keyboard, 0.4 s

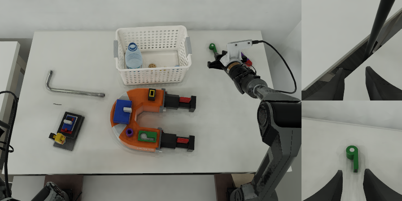R 281 801 529, -12 55 82, 99 -1 16, 24. L -474 678 152, -52 74 42, 64 0 77, 25. Camera 856, 1 92 39, 100 -1 0

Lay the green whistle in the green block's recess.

R> d1 f3 w1 x1
